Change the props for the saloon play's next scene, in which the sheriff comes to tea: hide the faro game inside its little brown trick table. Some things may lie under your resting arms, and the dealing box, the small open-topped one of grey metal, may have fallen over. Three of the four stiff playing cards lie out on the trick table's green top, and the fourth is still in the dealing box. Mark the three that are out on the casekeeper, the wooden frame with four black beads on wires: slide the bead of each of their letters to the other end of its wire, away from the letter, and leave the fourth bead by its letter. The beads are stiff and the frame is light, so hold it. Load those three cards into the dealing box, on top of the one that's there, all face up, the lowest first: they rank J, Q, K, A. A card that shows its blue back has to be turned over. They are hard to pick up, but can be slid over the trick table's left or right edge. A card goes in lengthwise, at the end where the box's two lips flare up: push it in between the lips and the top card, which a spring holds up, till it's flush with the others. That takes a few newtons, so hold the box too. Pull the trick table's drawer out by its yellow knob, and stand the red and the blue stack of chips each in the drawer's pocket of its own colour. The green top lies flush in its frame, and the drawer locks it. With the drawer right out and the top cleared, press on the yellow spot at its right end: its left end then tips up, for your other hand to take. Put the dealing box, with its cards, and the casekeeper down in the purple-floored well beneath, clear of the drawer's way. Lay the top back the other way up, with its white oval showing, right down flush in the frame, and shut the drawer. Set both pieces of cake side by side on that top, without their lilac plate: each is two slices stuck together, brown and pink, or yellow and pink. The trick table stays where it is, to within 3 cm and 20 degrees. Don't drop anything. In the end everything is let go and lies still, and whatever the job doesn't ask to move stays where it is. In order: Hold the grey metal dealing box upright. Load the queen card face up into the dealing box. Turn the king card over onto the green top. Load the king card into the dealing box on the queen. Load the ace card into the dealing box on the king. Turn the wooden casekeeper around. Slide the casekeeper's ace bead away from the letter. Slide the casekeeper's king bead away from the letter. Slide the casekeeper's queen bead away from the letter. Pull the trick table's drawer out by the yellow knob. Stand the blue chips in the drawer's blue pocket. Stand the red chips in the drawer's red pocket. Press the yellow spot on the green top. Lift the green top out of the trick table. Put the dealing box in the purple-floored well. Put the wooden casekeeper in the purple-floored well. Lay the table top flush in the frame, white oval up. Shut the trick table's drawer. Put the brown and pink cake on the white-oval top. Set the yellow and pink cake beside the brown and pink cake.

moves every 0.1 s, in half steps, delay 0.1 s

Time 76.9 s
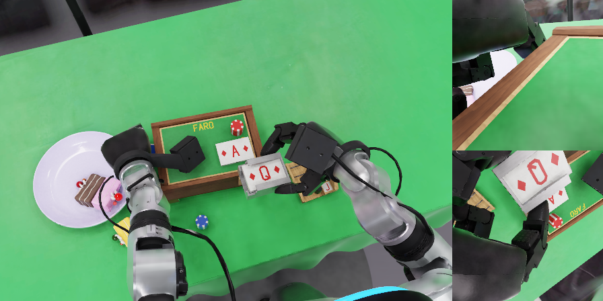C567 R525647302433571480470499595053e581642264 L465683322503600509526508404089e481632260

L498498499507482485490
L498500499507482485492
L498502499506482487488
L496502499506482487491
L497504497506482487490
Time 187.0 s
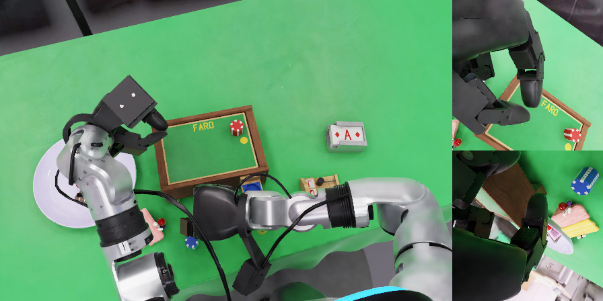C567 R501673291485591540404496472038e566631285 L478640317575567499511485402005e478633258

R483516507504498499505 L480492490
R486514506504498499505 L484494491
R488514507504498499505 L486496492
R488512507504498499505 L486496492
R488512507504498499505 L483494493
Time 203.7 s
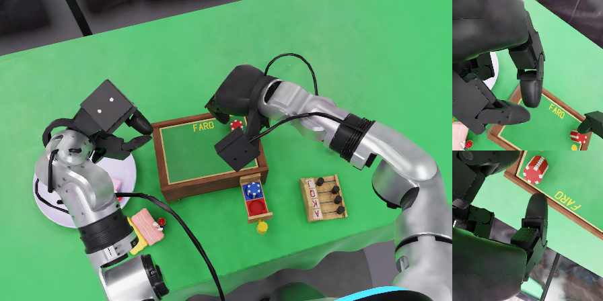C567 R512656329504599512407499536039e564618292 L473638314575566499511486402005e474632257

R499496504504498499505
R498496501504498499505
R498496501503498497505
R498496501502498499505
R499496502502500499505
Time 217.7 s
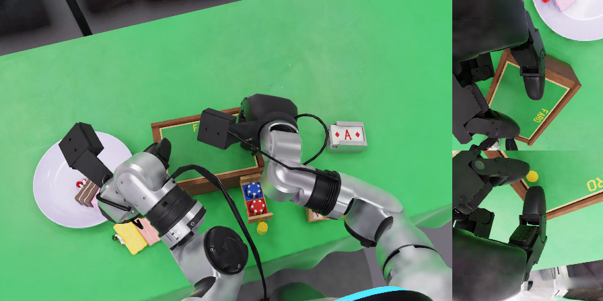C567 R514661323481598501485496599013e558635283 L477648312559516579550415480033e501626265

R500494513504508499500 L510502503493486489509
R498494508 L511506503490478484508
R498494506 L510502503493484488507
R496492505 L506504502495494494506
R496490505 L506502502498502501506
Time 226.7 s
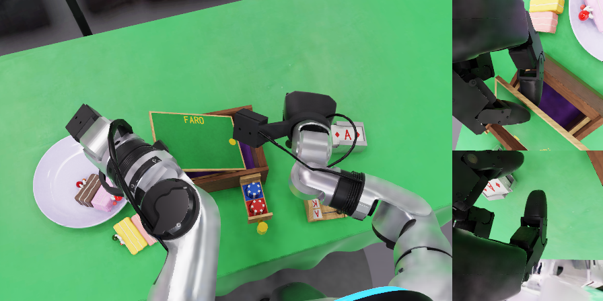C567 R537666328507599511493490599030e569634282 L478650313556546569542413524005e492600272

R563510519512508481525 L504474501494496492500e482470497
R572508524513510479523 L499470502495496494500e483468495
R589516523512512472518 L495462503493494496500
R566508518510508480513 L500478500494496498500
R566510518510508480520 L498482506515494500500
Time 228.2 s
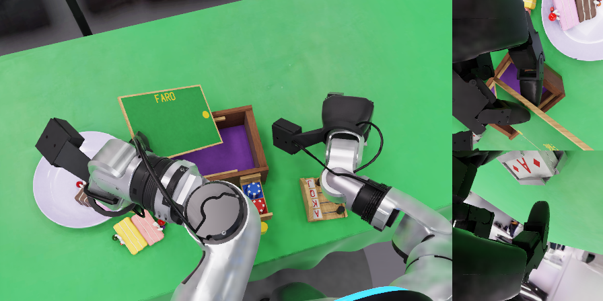C567 R560673333534592520495481598062e576637276 L471641312541521589552415496005e504600271

R502500501500500500505 L456480495548488521500e510552495
R500500500500500500505 L454476494548490521500
R496498501500498500505 L447468495552490522500
R498500499500500500505 L448474491550492521500
R498500499500500500505 L449478489548492521500
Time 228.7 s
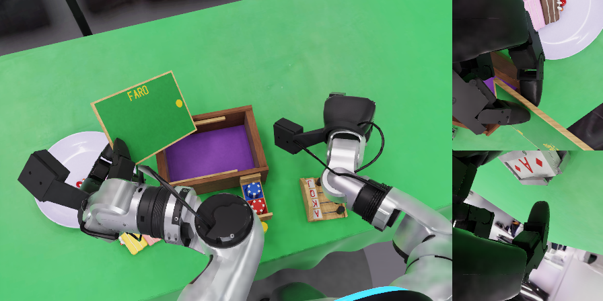C567 R561673333535592519496481598062e576637276 L462640310533498594563426476005e505609270

R498498501502500501505 L448478486548490521500
R498500501500498500505 L448478486548490521500
R498500501500498500505 L450478487550490521500
R498498499500500500505 L452478488548492521500
R500498500502500501505 L454478486548492521500
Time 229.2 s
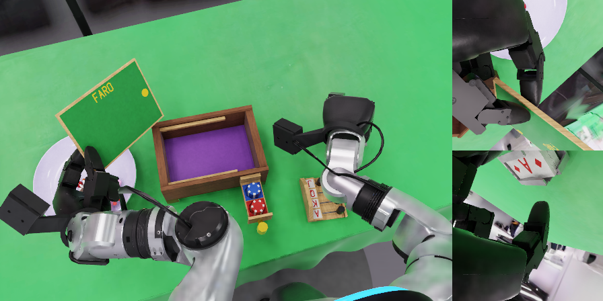C567 R561673333535592519496481598062e576637276 L451639307528472592573444461005e499617269

R500498500500500500505 L452480486548492521500
R500500500500500500505 L454480486548492521500
R502500501500500500505 L454480486548492521500
R502500501500500500505 L456480487548492521500
R500500500500500500505 L458482485544492520500
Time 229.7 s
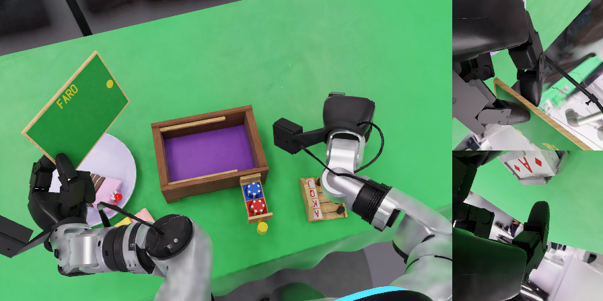C567 R561673333535592520496480598062e576637276 L440638304528448581582468452005e490624267

R502500501500500500505 L466484488540492518500
R502500501500500500505 L472486489533494514500
R502500501500500500505 L483488493522496509500
R500500500500500500505 L486490492517496507500
R500502500500500500505 L484492491517496507500
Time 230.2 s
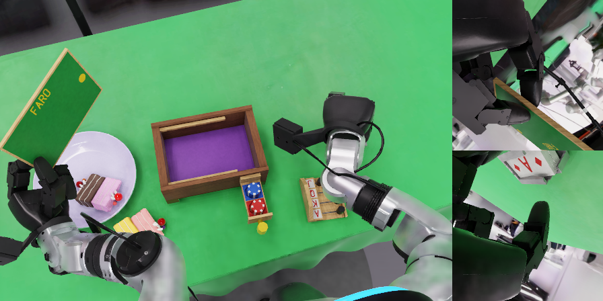C567 R561672333535592520495480598062e576637276 L434636303530434569586487450005e481629262

R500502500500500500505 L481494488517494507500
R501502498500502500505 L482494490517494507500
R501502498498502499505 L484494491517494507500
R501502498500502500505 L484494491517496507500
R498502499500500500505 L489496495511496503500
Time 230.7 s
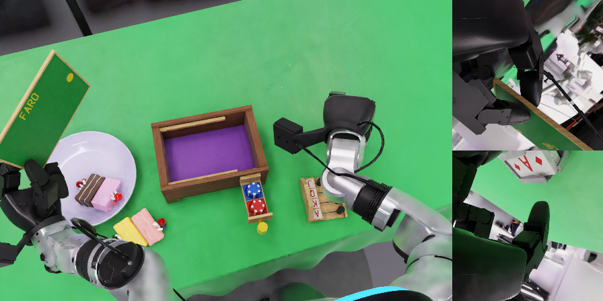C567 R561672333535592520496480598062e576637276 L430636302532428562587496451005e476630259

R498500499500500500505 L495496496506498502500
R500500500500500500505 L495498494
R500500500500500500505 L494498492
R500500500500500500505 L494498492
R500500500500500500505 L494498492
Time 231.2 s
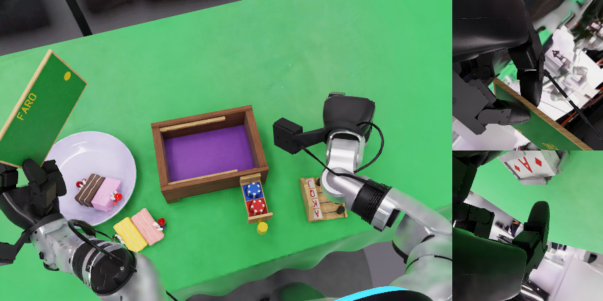C567 R561673333535592520496480598063e576637276 L430635302533427560587499451005e473631257

R500500500500500500505 L495498494
R500500500500500500505 L497500495
R500500500500500500505
R500500500500500500505
R500500500500500500505
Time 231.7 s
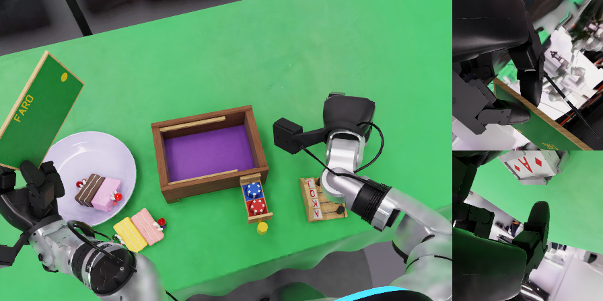C567 R561673333535592520496480598063e575637276 L429635301532427560588499452005e473631257

R500500500500500500505
R502512501500500500505
R505524504500502500505
R506522502500502500505
R508522502500504500505
R506522502500502500505
R506524502499502502505
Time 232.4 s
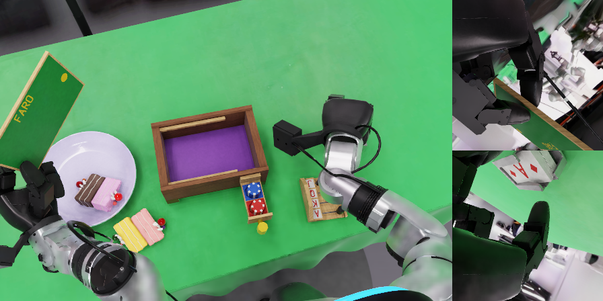C567 R561676334535591520497479598063e574638276 L429635301532427560588499452005e473631257

R506516500499502502505
R504516499498502501505
R502516499498502499505
R502520499500502500505
R504518501500502500505
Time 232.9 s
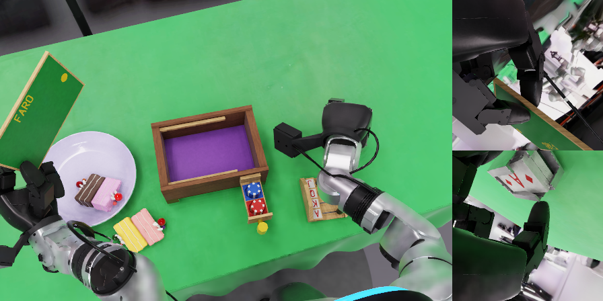C567 R562680334536591519498480598063e572640275 L429635301532427560588499452005e473631257

R504514501499502502505
R502510499498500501505
R498504499499500502505
R498504499499498502471
R501502498500500500471
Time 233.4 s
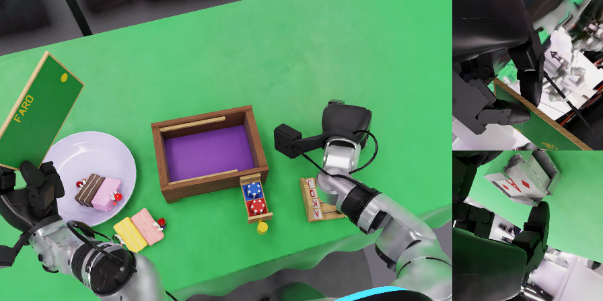C567 R563682334536591519499480598061e571640275 L429635301532427560588499452005e473631257

R499502498500500500480
R501502498498500499485
R501502498498500499485
R499504498498500499485
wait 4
R501476498
R499450498
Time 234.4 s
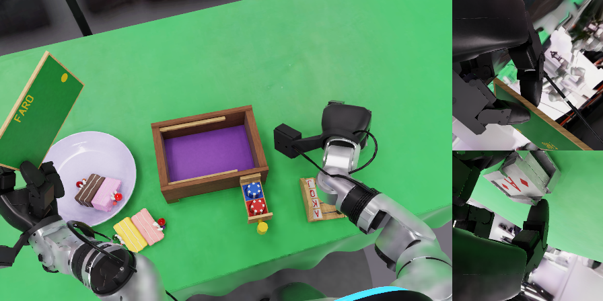C567 R563682334536591519500480598054e571640275 L429635301532427560588499452005e473631257

R483424495502488501490
R467406498508478500490
R447418495510464501490
R433436493510458501490
R430450490508454500490
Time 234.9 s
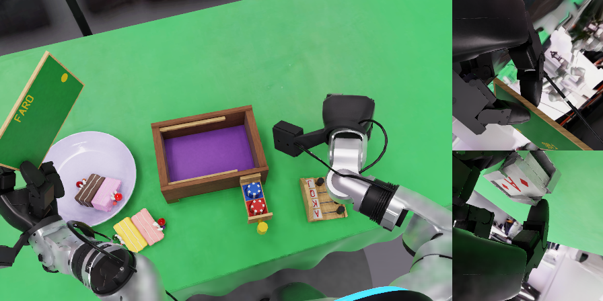C567 R558669331533592520487484598054e579634277 L429635301532427560588499452005e473631257

R431450492508454500490
R433450493510454501490
R433450493510454503490
R434452491510454503490
R434452491510454503490
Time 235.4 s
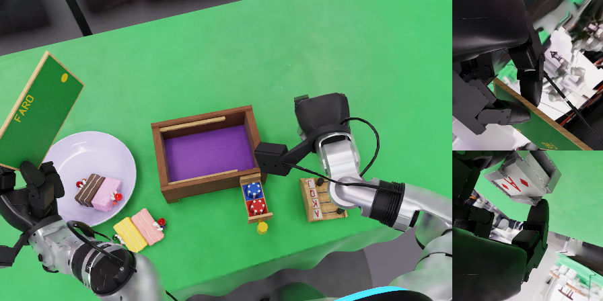C567 R545663327525592530456484588054e581631278 L429635301532427560588499452005e473631257

R432456490508454502490
R434456491508454502490
R434460491510454503490
R434464489507454504490
R432470490507454504490
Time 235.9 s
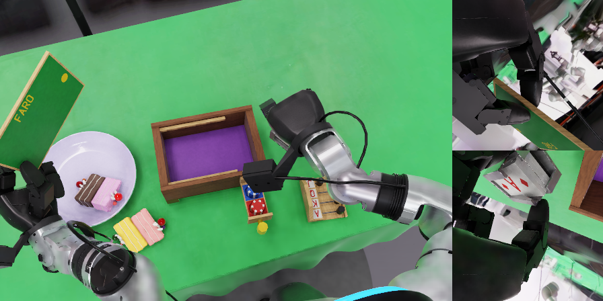C567 R533657324514592536429484568054e581627281 L429635301532427560588499452005e473631257

R432472490507454504490
R434478491507456504490
R434480491507456506490
R434484491507456506490
R434486491505456506490
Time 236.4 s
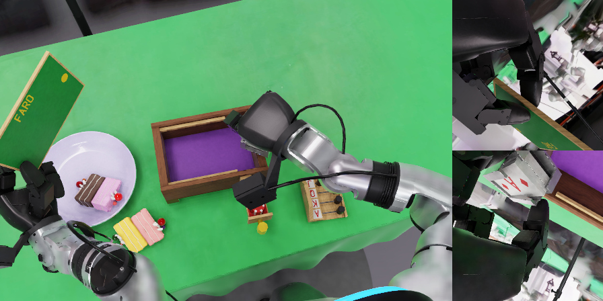C567 R519656320500592539410483540054e577625284 L429635301532427560588499452005e473631257

R434488491505456506490
R434488491505456506490
R434488491505458506490
R434488491502458507490
R455486497502472507490
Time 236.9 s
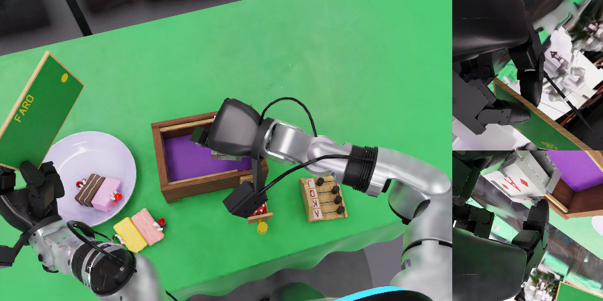C567 R506656318487592538402483508054e570624288 L429635301532427560588499452005e473631257

R463486499500476506490
R461484497502478507490
R455482497502476509490
R467482498502482509490
R478488504502490507490
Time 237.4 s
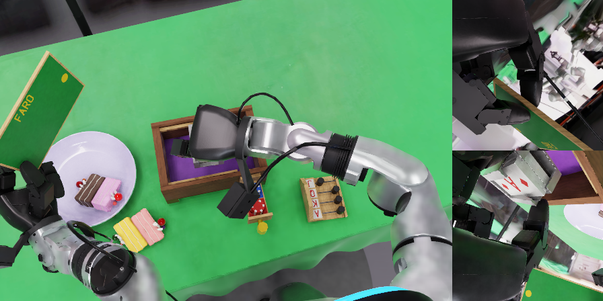C567 R498658316480592534402484488054e563622291 L429635301532427560588499452005e473631257

R482492505502494509490
R482494505502494509490
R483492507503496509490
R483492507504496507490
R481492507503496509490
